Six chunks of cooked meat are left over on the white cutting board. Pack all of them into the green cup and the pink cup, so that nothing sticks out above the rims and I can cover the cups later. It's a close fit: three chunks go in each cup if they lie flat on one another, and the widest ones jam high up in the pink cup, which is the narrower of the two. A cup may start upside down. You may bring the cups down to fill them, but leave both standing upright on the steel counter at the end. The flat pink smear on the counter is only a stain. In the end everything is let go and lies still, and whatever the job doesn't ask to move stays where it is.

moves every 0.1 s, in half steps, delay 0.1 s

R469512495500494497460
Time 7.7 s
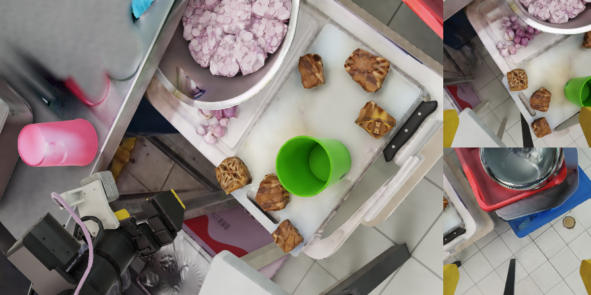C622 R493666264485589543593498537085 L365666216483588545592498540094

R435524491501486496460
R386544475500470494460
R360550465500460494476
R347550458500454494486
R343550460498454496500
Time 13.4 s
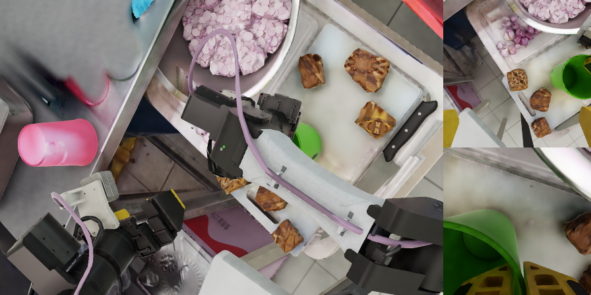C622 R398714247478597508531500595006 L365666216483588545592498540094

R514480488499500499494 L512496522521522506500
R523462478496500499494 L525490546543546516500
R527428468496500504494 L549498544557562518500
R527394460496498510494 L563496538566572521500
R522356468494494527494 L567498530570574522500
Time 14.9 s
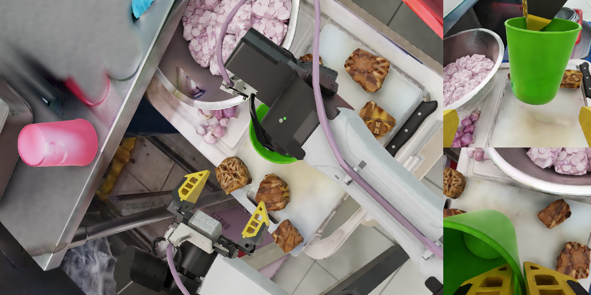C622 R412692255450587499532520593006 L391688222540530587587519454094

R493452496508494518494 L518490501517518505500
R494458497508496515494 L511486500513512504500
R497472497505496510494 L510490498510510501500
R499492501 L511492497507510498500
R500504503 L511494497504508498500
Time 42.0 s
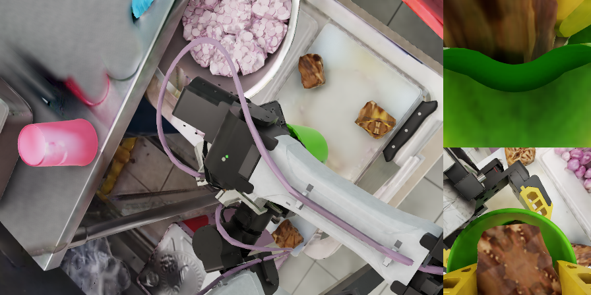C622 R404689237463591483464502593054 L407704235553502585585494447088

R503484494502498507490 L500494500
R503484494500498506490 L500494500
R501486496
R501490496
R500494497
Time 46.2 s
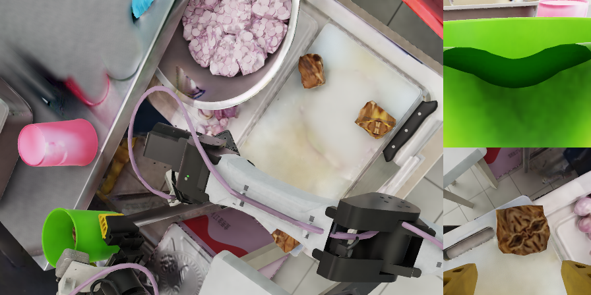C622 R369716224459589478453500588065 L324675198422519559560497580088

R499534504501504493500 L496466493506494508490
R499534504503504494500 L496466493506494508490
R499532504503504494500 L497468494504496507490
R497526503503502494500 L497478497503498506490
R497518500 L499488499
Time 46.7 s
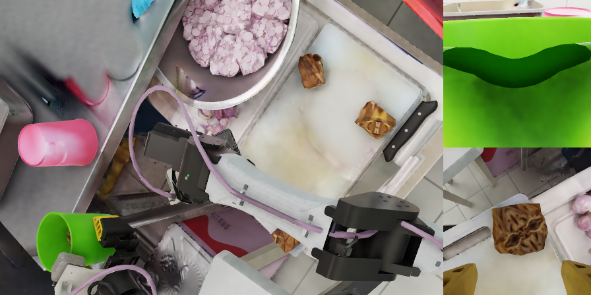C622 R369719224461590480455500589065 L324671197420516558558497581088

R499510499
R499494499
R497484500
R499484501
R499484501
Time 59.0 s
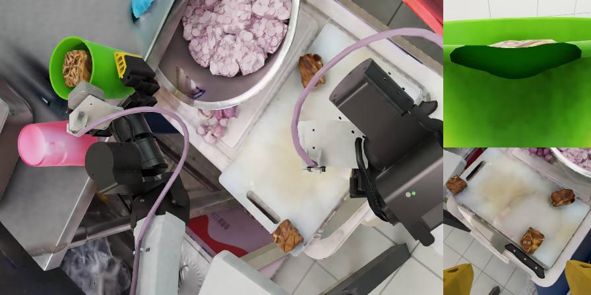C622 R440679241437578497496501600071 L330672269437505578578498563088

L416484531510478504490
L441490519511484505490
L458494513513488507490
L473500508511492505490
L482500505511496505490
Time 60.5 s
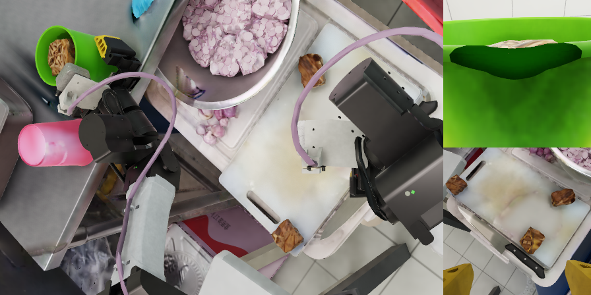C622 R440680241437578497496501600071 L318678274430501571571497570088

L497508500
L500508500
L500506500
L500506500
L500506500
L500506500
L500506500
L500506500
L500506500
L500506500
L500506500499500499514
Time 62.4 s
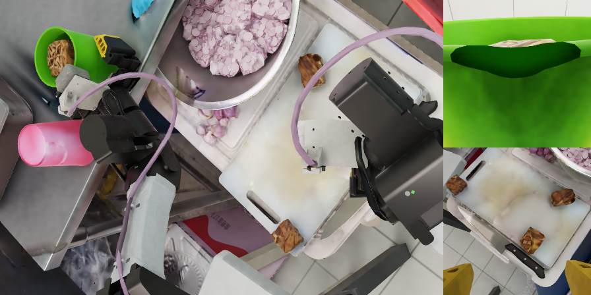C622 R440680241437578497496501600071 L318681272429503571571498571093

L547464450496498499500
L563430433
L576416426500500500500
L571422404
L560440386497500500500
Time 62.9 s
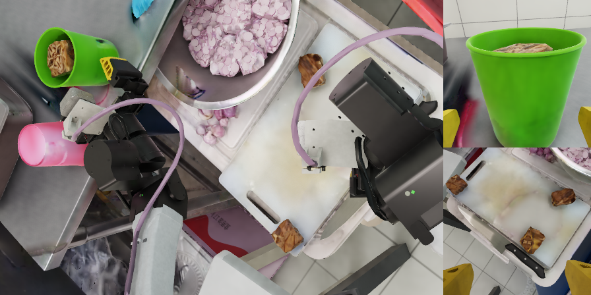C622 R440680241437578497496501600071 L328670260429502570570497571093

L537464367499502501500
L521478358499504501500
L486500360499500501500
L465514371499498501500
L459528404496496499500
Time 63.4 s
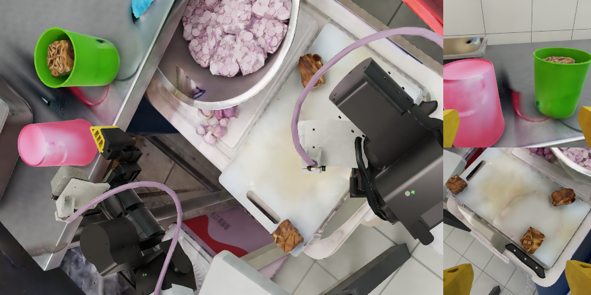C622 R440680241437578497496501600071 L326664227423499564564496577093

L464536430494498497500
L489518471
L507502493499508501500
L514488505500508503500
L513488504502506504500
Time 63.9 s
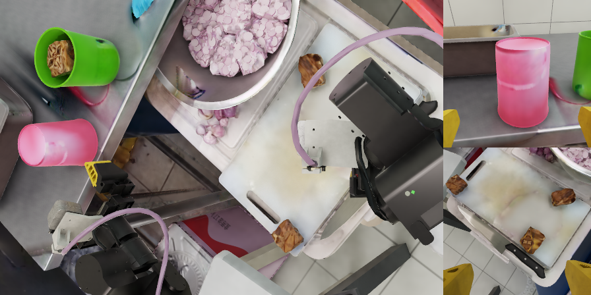C622 R440680241437578497496501600071 L322669220422503563562496578093

L511488502502506504500
L511488502502506504500
L510488501
L507494501
hold
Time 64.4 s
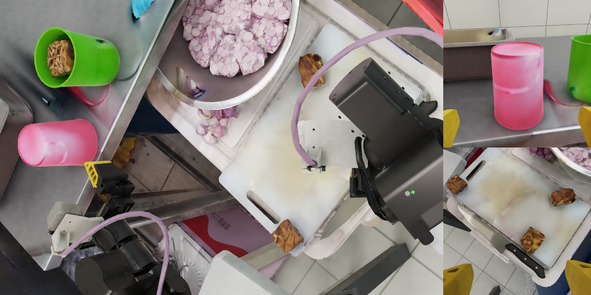C622 R440680241437578497496501600071 L323667220424500565564497576093

hold
hold
hold
hold
L485496510503500503500
L471494522506498505500
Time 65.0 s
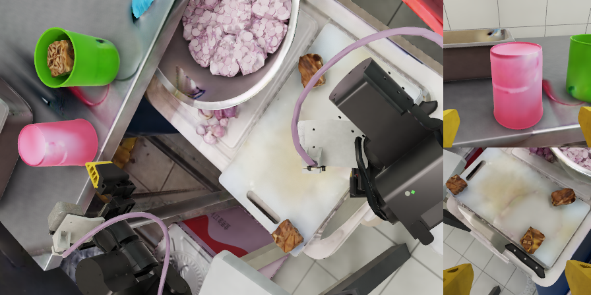C622 R440680241437578497496501600071 L323667220424500565565497576093

L452512540504500504500
L438520551501500501500
L435510551
L439498550504500504500
L446486546507498507500
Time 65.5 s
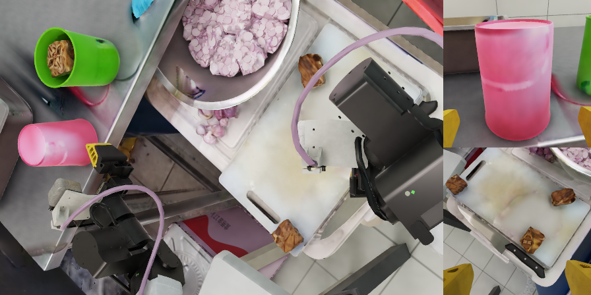C622 R440680241437578497496501600071 L313677229424505565565497576093

L448484544506498505500
L452486540506498505500
L453490535
L461492527
L468492522
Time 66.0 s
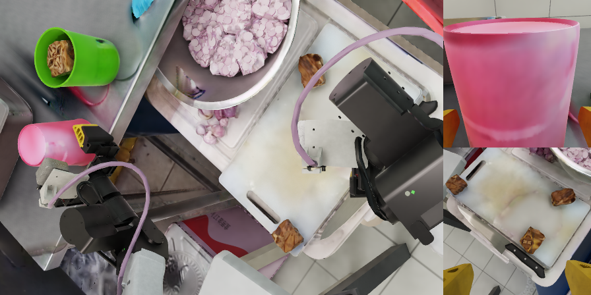C622 R440680241437578497496501600071 L305678236424503565565497576093

L478488515
L483486509
L487488505
L487490505
L489490506
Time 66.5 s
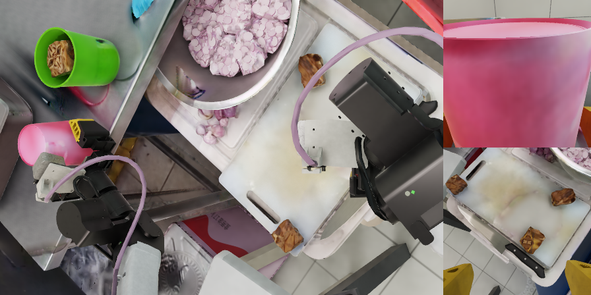C622 R440680241437578497496501600071 L304678237424502565565497576093

L489490506
L490492505
L493498502
hold
hold
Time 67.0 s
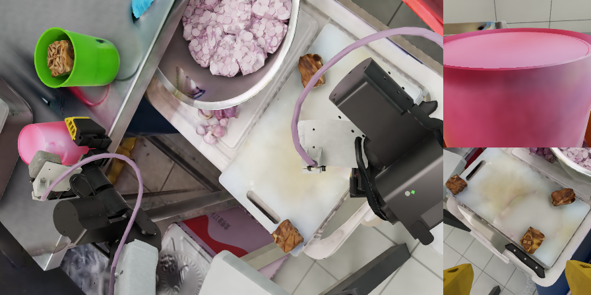C622 R440680241437578497496501600071 L302677238424501565564497576093

hold
hold
hold
R500500500500500500522 L500498500499500499460
R500500500500500500522 L500498500499500499460
R500500500500500500512 L501500499499500499460
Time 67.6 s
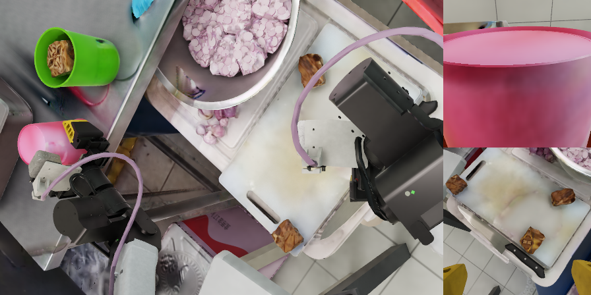C622 R440680241437578497496501600093 L302676238423501564564497577079

L501502499499502499460
L503500500500502500460
hold
R489498500479522499500 L506484497496500496490
R479494499458542498500 L508468494493500493490
R463490501442556498500 L537448469494500495490
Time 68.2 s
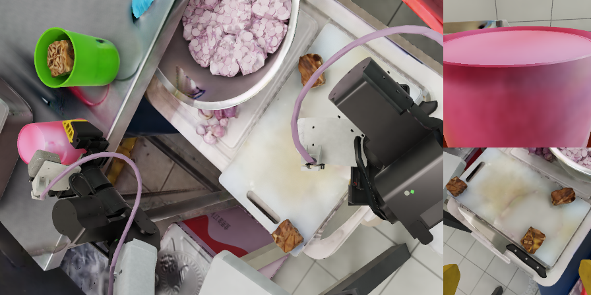C622 R439679242437578497504507600093 L302676238423504564564497577079

R453488500433560498500 L568428443500500500490
R448486497431562498500 L609432425499508510490
R446486496428564498500 L635458421495514517490
R446484493425564501500 L650508460477532528490
R443482493425564501500 L658542501462548538490
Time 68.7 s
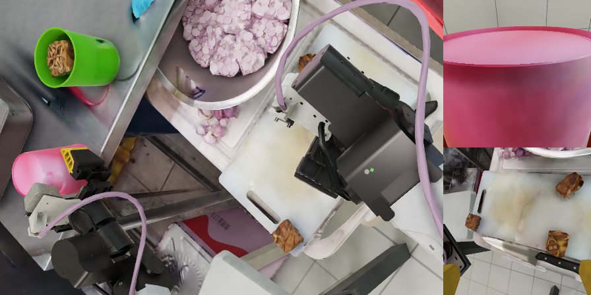C622 R430677243437578492541541581093 L321662225426497567567502574079

R442482495426562502500 L661566536452560545490
R438480496426562502500 L661576547448564550490
R439478498428562504500 L660580549446566551490
R435476502429562505500 L660582546446566551490
R435476502431562506500 L660578543449566551490
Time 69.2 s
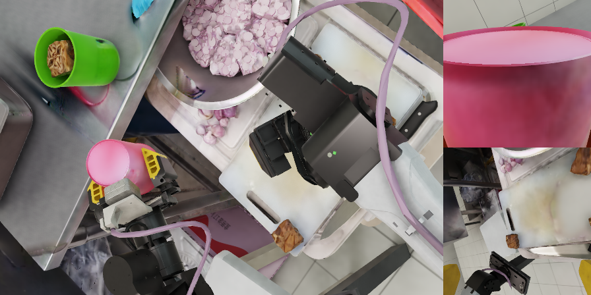C622 R419674244434574485568567530093 L356675234462506592584543532079

R434476503432560505500 L660580540452566551490
R438478502439554506500 L651570538458562548490
R441478502445546506500 L641564534462558544490
R453482500459534505500 L611550525471546533490
R460484501469524507500 L584532521480536525490
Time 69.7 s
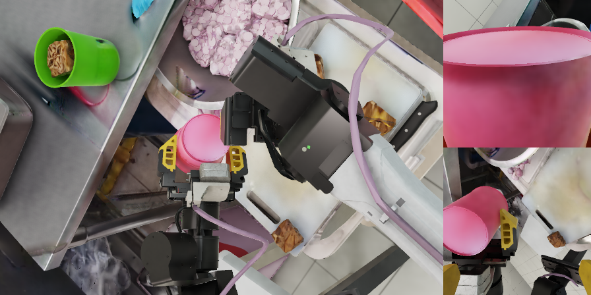C622 R410672244430569483571569488093 L383685242495522597575565489079

R473488499483514506500 L546512513491522516490
R479490499490508507500 L521498506496512510490
R484492499496502507500 L507494501500506506490
R487492499499500507500 L504494501
R489494498 L504494501
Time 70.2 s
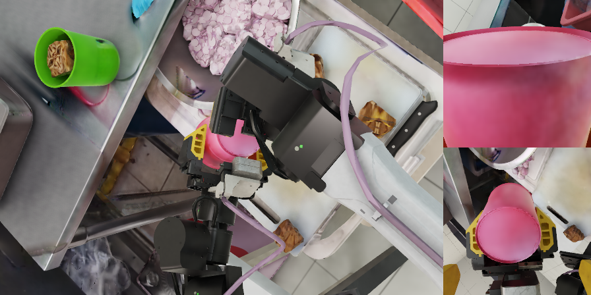C622 R408672244428568484570568477093 L388687243501528596569569480079

R489496498500496506500 L504494501
R491496497 L504494501
R494500497 L504494501
R496502499 L503496500
R497504500
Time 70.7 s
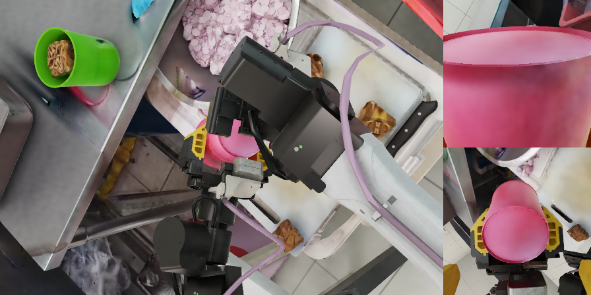C622 R407670244427566483568570478093 L388687243502527596569570479079

R497504500
hold
hold
hold
hold
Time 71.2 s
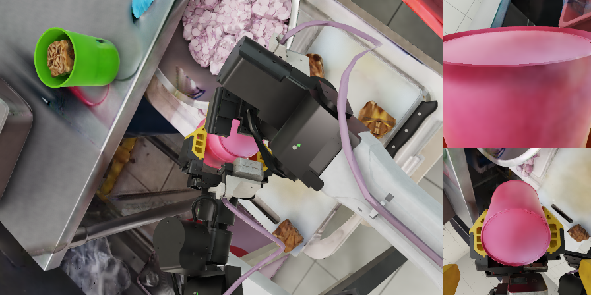C622 R407671244427566482568570478093 L389687243503527596569570479079

R487502505504504501500
R473504508507508504500
R462518505507508504500
R458536504504508501500
R461548504500508497500
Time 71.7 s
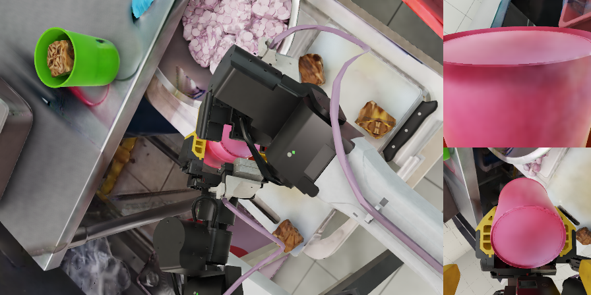C622 R401672242425564484566573481093 L389687243503527596569570479079

R463552504498508496500
R472544507500508494500
R480536506500508494500
R490524507500508494500
R497518509498508496500
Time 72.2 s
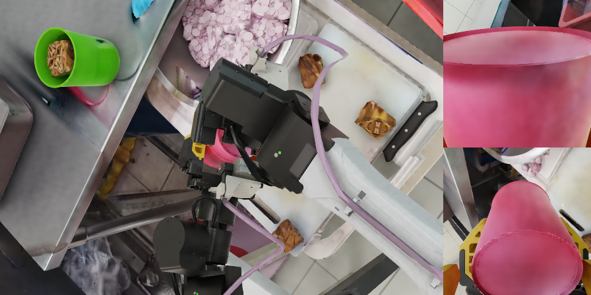C622 R396678241426565483567572480093 L389687243503527596569570479079

R502516510498508496500
R502516510498506496500
R503516508500506494500
R503516508500506494500
R503516508498506496500
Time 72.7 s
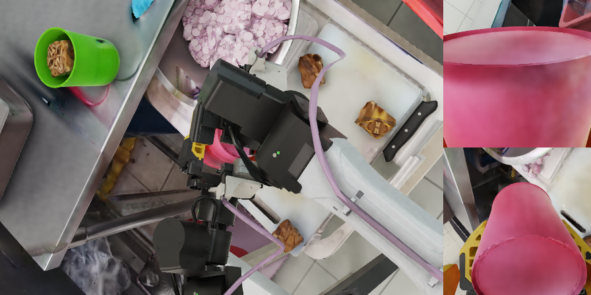C622 R396678241426565484567571479093 L389686243503527596569570479079

R503512506
R502508504
hold
hold
hold
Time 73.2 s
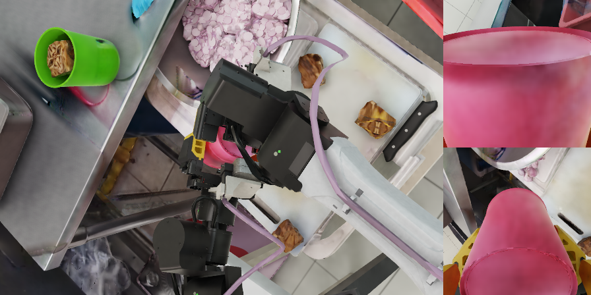C622 R396680242426566485568570478093 L389686243503527596569570479079

hold
R501500499500500500460
R501500499500500500460
R501498499500500500460
R500498500500500500460
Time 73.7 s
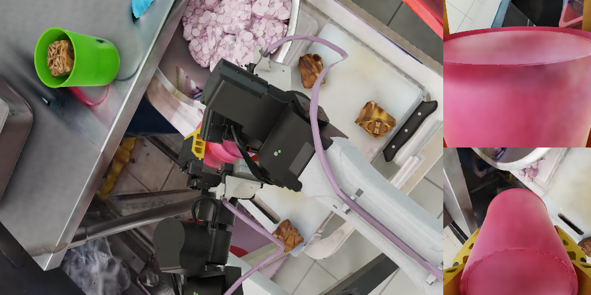C622 R396680242426566485568570478073 L389687243502527596569570479079

R500498500500500500460
R500498500501500501460
hold
hold
hold
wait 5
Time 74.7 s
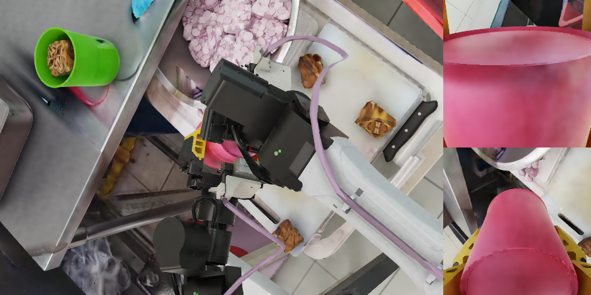C622 R396680242426566485567571478073 L388687243502527596568570479079

R503496500
R503496500
R501496499
R501496499
R501496499
L501498501501500499517
R501496499 L501498501501500499517
L501498501501500499515
R501492499 L500504500
R500492497 L500508500
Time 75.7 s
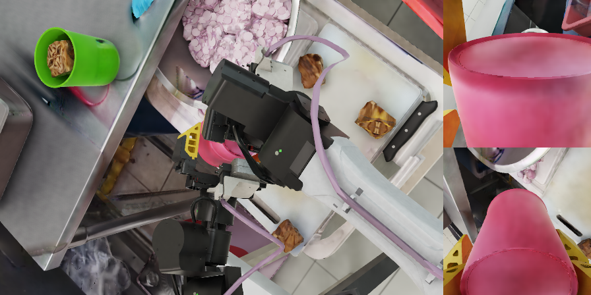C622 R396681242427566486568570477073 L388685244502525597569570480093

R500492497 L499508499
R500492497 L501510482494500500500
R500492497 L502510466492502500500
R501492499 L504504438490502499500
R500494500 L500508415489502498500
R497494500500498503490 L501506402490494485500
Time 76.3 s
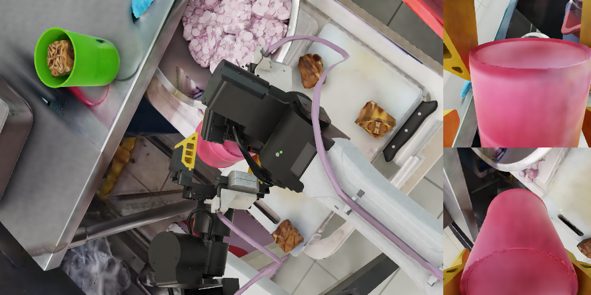C622 R396679242426566486567571478073 L389680237503522597569570482094

R492496500499498507490 L505506401491490469500
R484484502498496523490 L516520427491476425500
R476474502500494538490 L518534451489462386500
R479468502497494552490 L522542474490454359500
R479458505496494562490 L515544481491448349500
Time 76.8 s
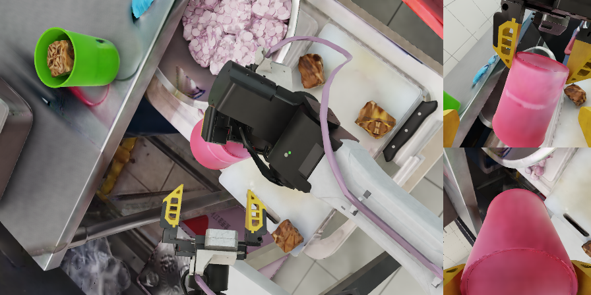C622 R395680242420558484560577479073 L394672223500515599592539495094

R486458506494494568490 L502536483493442347500
R490456505495494572490 L491530486495438347500
R494462500494492571490 L483528489497436349500
R500464497494492571490 L478520491498434350500
R503474494495492564490 L474512492501434353500
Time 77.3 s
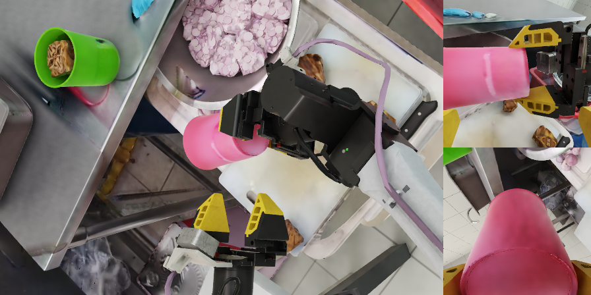C622 R397684242405524482529591471073 L399675221490522597579442521094

R505488494495492555490 L474510495501434356500
R501504499493494540490 L477514495502440364500
R499524501491494527490 L480516495500444374500
R497516503493496516490 L483516495498454400500
R499506501498498511490 L486514495498464421500
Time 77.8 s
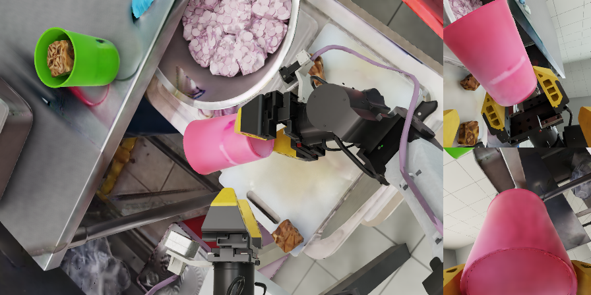C622 R398686241402506479513593466073 L397674221484530594513406532094

R499498501500498508490 L487516496496474452500
R499504501 L489516495494484475500
R499512501 L490516496493488490500
R499514504 L490512496491492497500
R499518504 L490510496493494502500
